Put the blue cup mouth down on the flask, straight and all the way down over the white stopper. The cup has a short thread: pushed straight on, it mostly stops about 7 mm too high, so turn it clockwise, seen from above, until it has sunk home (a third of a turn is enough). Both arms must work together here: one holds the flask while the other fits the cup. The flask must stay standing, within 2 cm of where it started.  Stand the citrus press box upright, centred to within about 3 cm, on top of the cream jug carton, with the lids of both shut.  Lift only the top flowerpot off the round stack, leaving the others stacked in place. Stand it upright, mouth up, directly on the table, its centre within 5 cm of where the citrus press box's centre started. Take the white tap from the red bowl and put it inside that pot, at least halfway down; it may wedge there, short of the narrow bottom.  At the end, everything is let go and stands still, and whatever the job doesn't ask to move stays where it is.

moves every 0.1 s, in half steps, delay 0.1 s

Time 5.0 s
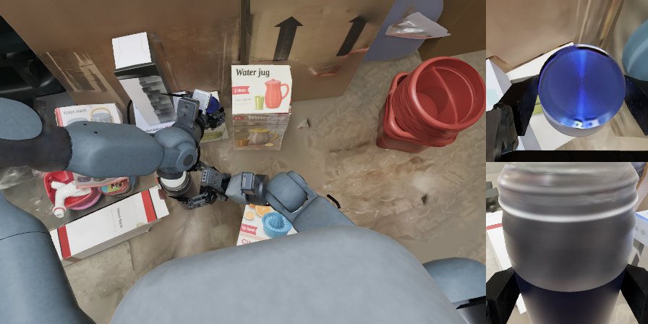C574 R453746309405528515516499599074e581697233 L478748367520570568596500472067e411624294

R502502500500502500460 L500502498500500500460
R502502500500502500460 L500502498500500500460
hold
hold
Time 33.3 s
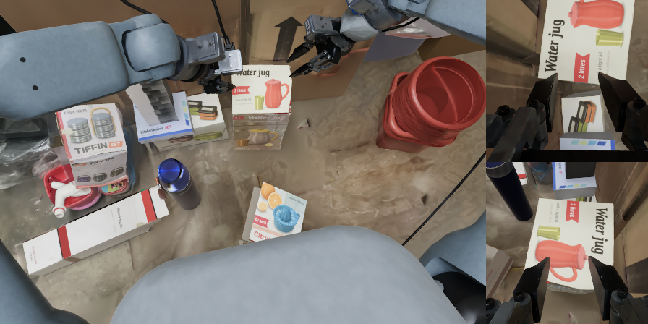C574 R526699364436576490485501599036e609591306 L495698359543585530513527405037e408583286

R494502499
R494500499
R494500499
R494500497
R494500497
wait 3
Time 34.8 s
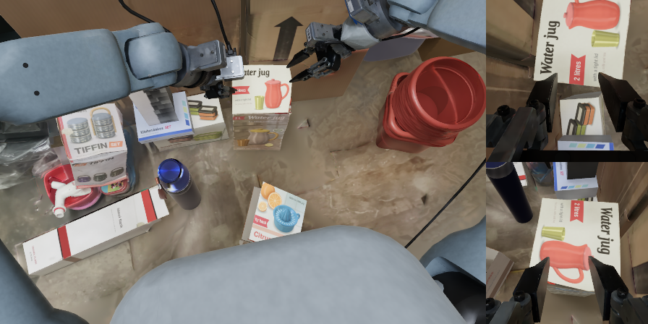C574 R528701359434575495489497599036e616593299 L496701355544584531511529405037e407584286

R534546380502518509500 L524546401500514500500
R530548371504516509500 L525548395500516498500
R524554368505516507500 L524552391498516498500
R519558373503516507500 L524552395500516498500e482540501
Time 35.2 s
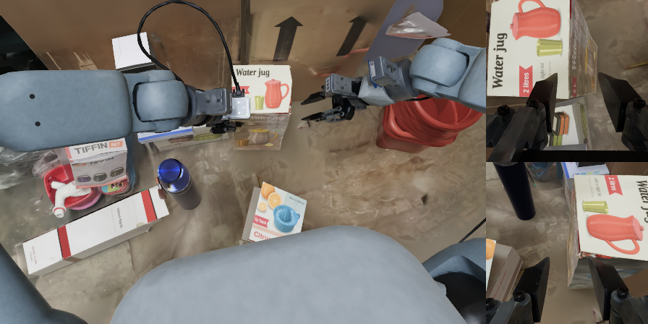C574 R536713336431572508503492600036e633600279 L501710336547584528501531405037e405588286

R511562374503512505500 L523550398500518498500e483544503
R510568378502512500500e543570390 L525550399499518496500
R509564376500514498500 L525544399501518494500
R509562374501516496500 L522544392501518496500
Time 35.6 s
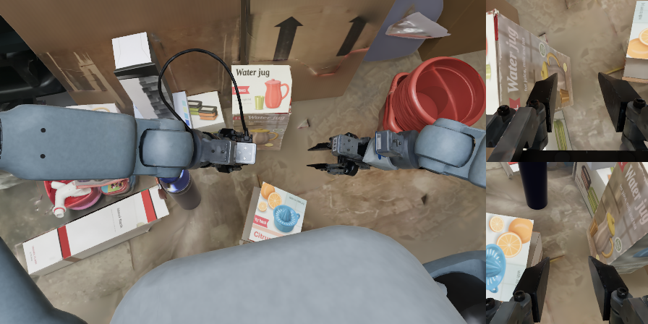C574 R539725315432571516511488599036e642612258 L506719320552582524491533406037e403594287

R507554371499516496500e507554351 L523538386499520496500
R512548370497518493500e495522371 L525534385499522494500
R512558388499516494500 L521552398499518494500e502562511
R510568404497512495500 L516572411497516495500e508578514
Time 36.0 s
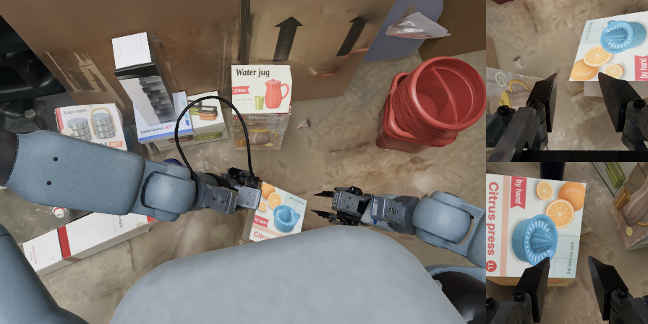C574 R542736291438574525522485596036e644623231 L511727299558579518478536409037e404602289

R507562440496506497500 L503576450496508497500
R502548476 L495570485
R500534500 L487564504
R500530500 L485560503
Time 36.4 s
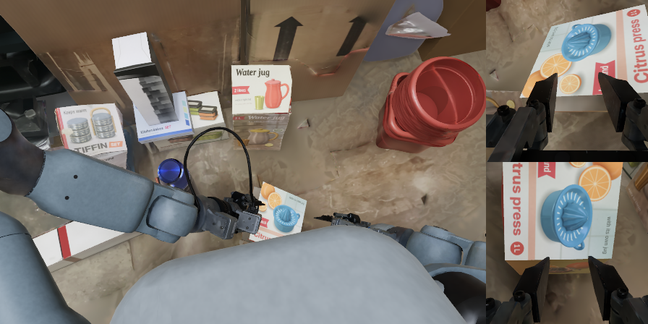C574 R543747281440576527525486596036e643627226 L512740290561578513474536410037e406615291

R500530498 L485560505
R500530498 L485560503e522532512
R500532500 L485560503e526530513
R500532500 L485560503
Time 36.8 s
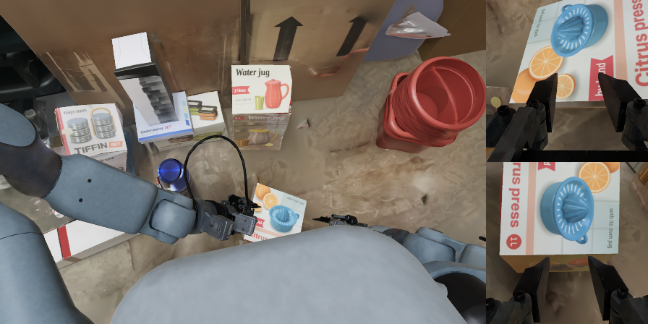C574 R543753281440576527526486596036e641633224 L510752291561578513474536410037e409622293

R500528500 L487548504
R500522498 L491536502
R500514498 L495522503
R500510498 L498514502e519502510
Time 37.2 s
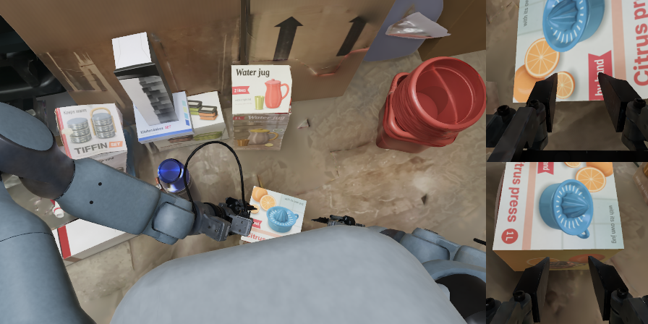C574 R543757281441576527526486596036e640637222 L508761291561578513474535410037e412627293

R498506498 L498506502e517496509
L498506502
L498504502
L498504502
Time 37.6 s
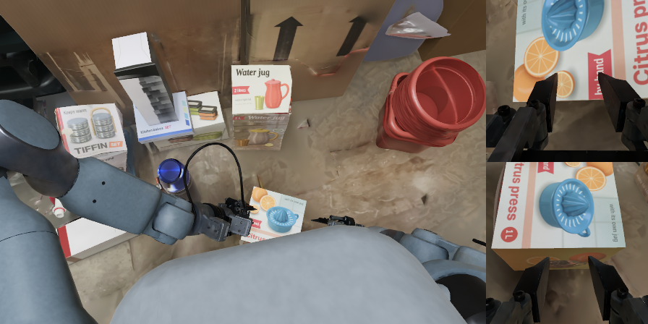C574 R543758281440576527525486596036e639639221 L508761291561578513475535410036e413627294

L498504502
L498504502
L498504502
L500504502
L498504502
L498504502
L498504502
L498504502
L498504502
R500506500 L493496503
R500512502 L489486502
R502528502 L470474507500498502500
R502542502 L455466512
R502548502 L453494514
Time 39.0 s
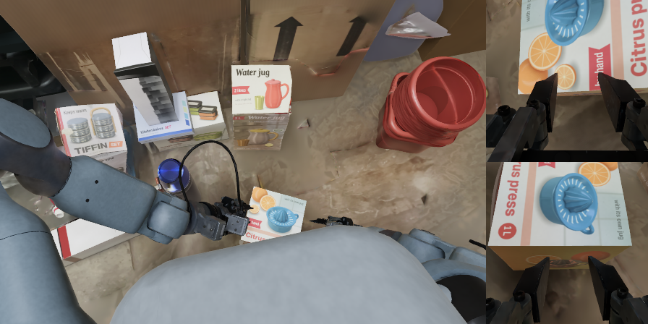C574 R543764281440576527525486596036e637643220 L503757292560579514475535410036e411624294

R500546502500498500500 L459524511
R497536504 L473552505e513528505
R499528504 L487566502e527546509
R495520503 L500564498
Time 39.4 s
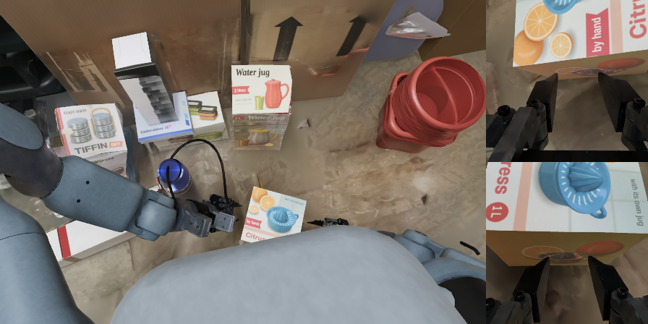C574 R543770281440575526524486596036e634649219 L498763293561578514475535410036e410625293

R493518503 L504558499
R489512504 L513538498
R489508504 L518522499
R485504505 L520508500
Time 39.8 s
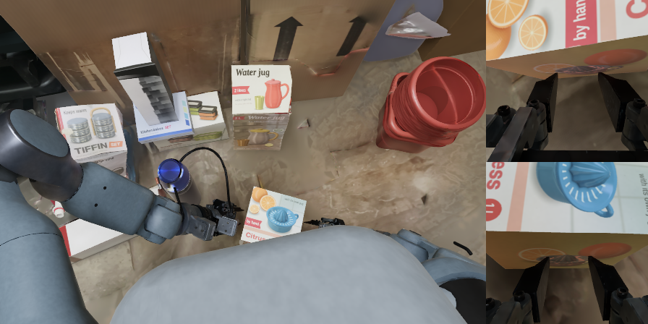C574 R540774282440575526524486596036e632653218 L500773292560579514475535410036e415633294

R483502505 L519502497
R483500505 L519500497e519502510
R480498507 L519498497e521502510
R483496505 L515496497
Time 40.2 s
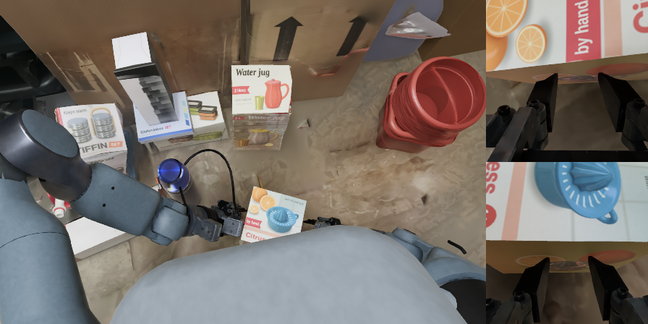C574 R539775283441576526524486596036e631655218 L502774292559579514475535410036e417635294

R485492503 L513496496
R487486504 L513488496
R487478502 L511482496
R487472502 L513476496
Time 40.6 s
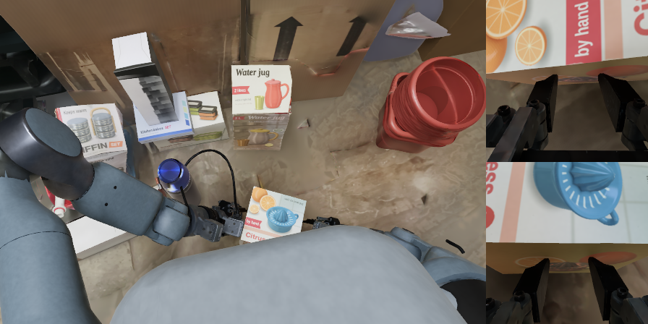C574 R539774282441577526524486596036e631655218 L502774292559580514475535410036e418634295

R485470503 L513474496
R485476505 L513480496
R487484506 L513486494
R487486504 L513490494
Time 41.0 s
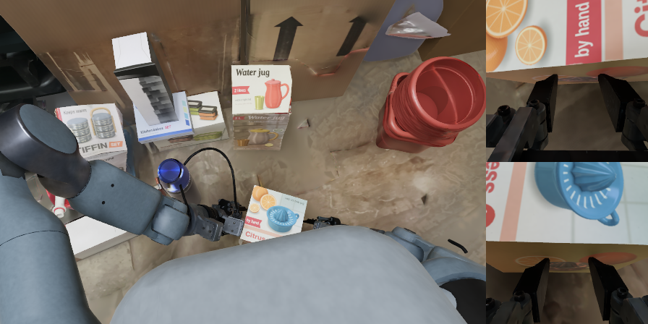C574 R539772282441577526524486596036e632654218 L502772292559580515475535410036e417632295

R487486504 L513492494
R487488504 L513492494
R487488506 L513492494
R489488506 L511492496
R489488506 L511492496
R489488504 L513492496
R489490504 L513492494
R489490504 L513492494
R489490504 L513492494
R489490504 L513492494
R489490504 L513492494
R489490504 L513492496
R489490504 L513492496
R485490505 L517492495
R480490507 L520492493
R477490512 L521492494501498496500
R475488514502496502500 L525490495499496496500
R475484524501490504500 L523486498499492496500
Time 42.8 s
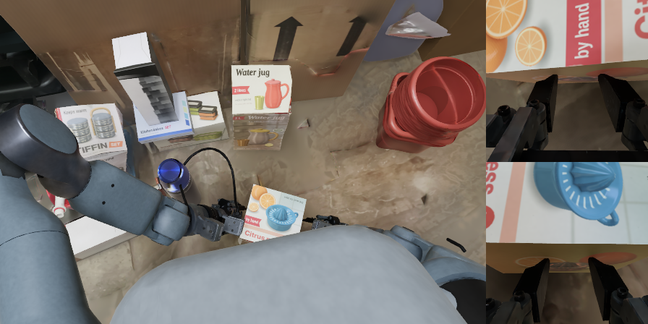C574 R538772283442577526524486596036e632655219 L502772293558580516476536410036e417632295

R476480532501486506500 L522484504499490494500
R477478538501486504500 L523480508498488491500
R476478540501486504500 L521478510499486494500
R476478540503484507500 L523476510499488494500
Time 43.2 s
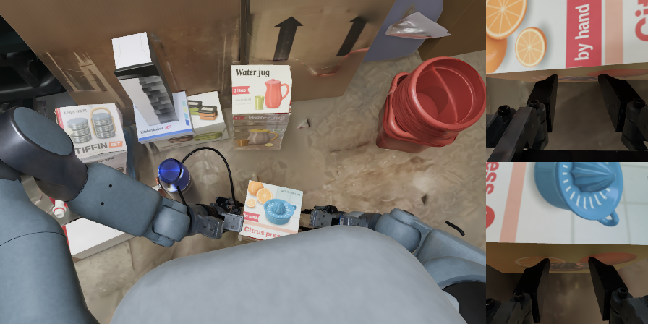C574 R537771289441578520515487598036e632657224 L501771296556580521484535408036e415633294

R477478538503484507500 L525476509499488494500e504494503
R477476536501486506500 L524474513499488494500e507492505
R477474536501486506500 L524472513499490494500
R475472534501486506500 L524470515499492494500
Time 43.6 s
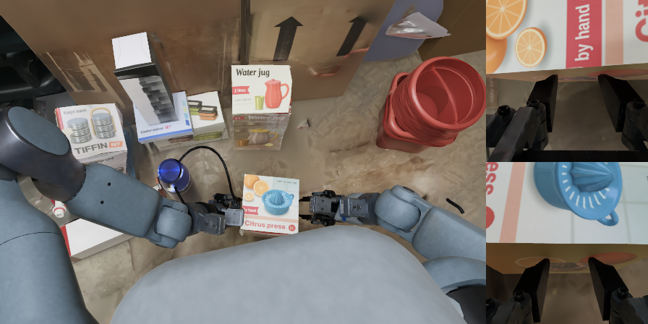C574 R537769297439578514505487599036e631659231 L500769299553581527494535407036e414632294

R475470534501488504500 L523468517501492492500
R475468534503490507500 L523466518501490492500
R476468530501490506500 L525464517501492494500e507482507
R478466529501490506500 L527460519501494494500e512474512
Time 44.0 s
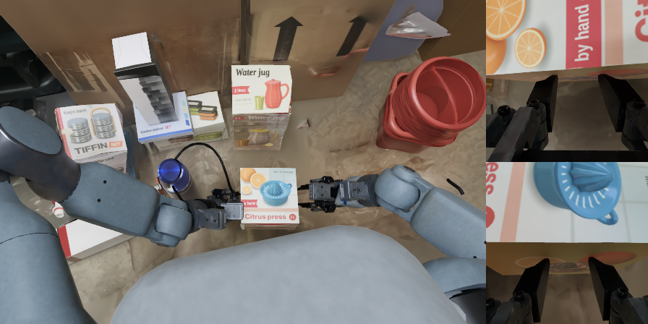C574 R536765305438578508496487599036e631661237 L499766304550580532503535406036e413630294

R476464528501490506500 L525460519501496494500
R476462522499492506500 L526460515501496494500
R478460522501494506500 L525456517501496494500
R480460519501496506500 L527456517501498494500
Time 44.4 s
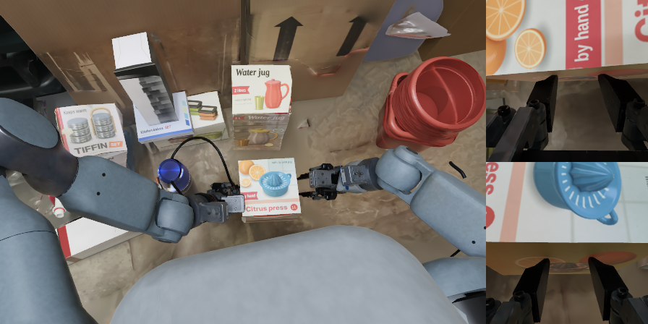C574 R536761310437578505492487599036e630661241 L499761307549580534507535407036e413626295

R479458514501496506500 L528456515501500494500
R478466508 L526464511501502494500
R477472504 L525472509501502494500
R478478500 L526480503501502494500
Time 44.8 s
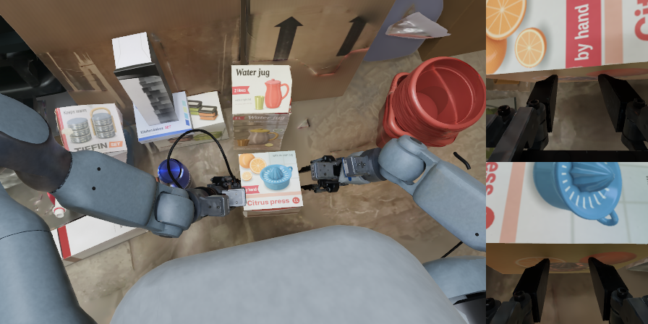C574 R536757313437578504490487599036e631660243 L499756310548580535508535407036e412622295

R478482498 L524482500501502494500
R476484496 L524484500501502494500
R476484496 L524484500501502494500
R478484496 L524484500501502494500
R478484496 L524484500501502494500
R476484496 L524484500501502494500
R476484496 L524484502501502494500
R476484496 L524484502501502494500
R478484496 L524484500501502494500
R478484496 L524484500501502494500
R476484496 L524484500501502494500
R476484496 L524484500501502494500
R476480496 L524480502501502494500
R476476498 L524474502501502494500
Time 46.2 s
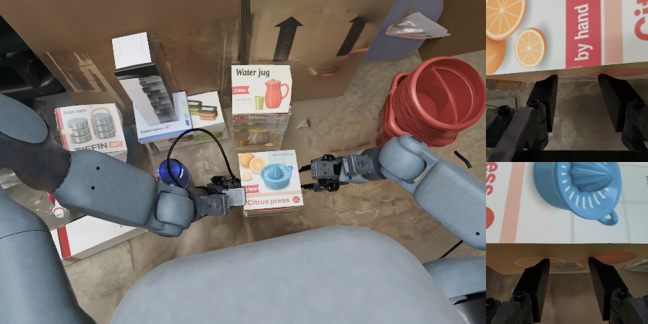C574 R536756313437578504490486599036e631660243 L499756310548580535508535407036e412621294

R476466500 L524466504501502494500
R474460499 L522460504499502494500
R473448501 L521448506501502494500
R473442501 L521440506501502494500
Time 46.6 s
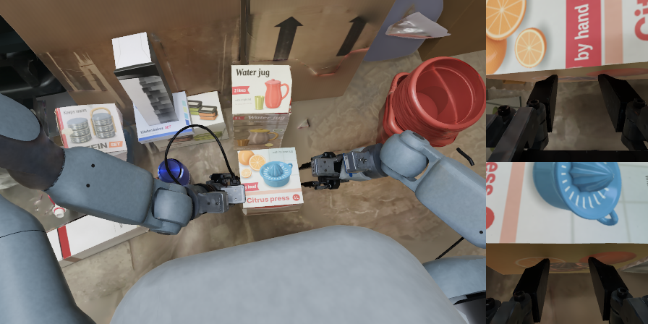C574 R535751314437578504490487599036e632658244 L498751311548580535508535407036e410617294

R473438501501496504500 L521436506501502494500
R471438501499496504500 L519436506501502494500
R471436503501498506500 L519434506501500492500
R473434503501498508500 L521434508501500492500
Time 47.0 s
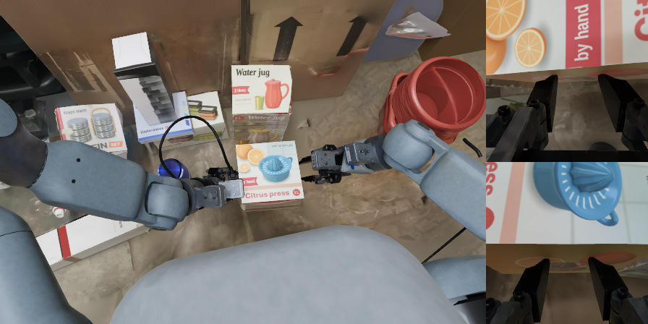C574 R534741316438578504490487599036e634654246 L497741312548580535509535407036e407609292

R474436499501496506500 L522434504501502494500
R474436499501496506500 L522434504501504494500
R474436499501498506500 L521434506501502494500
R474436499501498506500 L521434506501502494500
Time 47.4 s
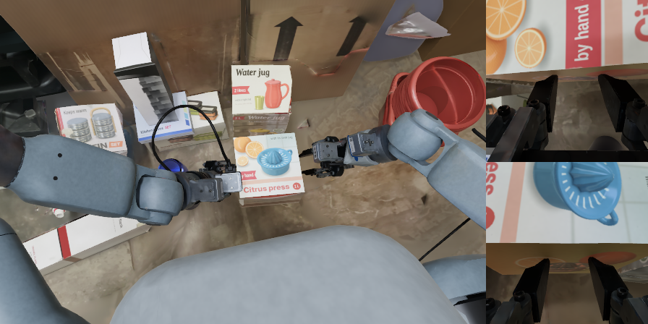C574 R533731317437578504490487599036e636651247 L496732313548581535510535407036e404601289

R474436497499496506500 L522432504501502494500e478466476
R474434499499496506500 L522432504503502492500e476468473
R476434500501496506500 L524432504503502492500
R476436498501496506500 L524432502501504494500
